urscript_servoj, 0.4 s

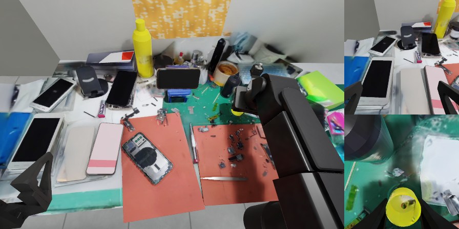R joints -45 4 -5 -43 1 -8 69, 627 -276 26, 33 -8 -94, -24 -97 0, 39. L joints -2 -6 3 113 5 1 -42, 441 242 148, 94 2 -35, 2 -100 0, 99. Camera 364 -4 422, 52 -9 -85, -6 -100 7
servoj([-0.7851, 0.0658, -0.0817, -0.7585, 0.0117, -0.1364, 1.2004]) # right
rq_move(154) # right
servoj([-0.0368, -0.0962, 0.0472, 1.9801, 0.0956, 0.0111, -0.7277]) # left
rq_move(2) # left

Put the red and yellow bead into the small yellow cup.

servoj([-0.7842, 0.0638, -0.0808, -0.7582, 0.0124, -0.1381, 1.1995]) # right
rq_move(120) # right
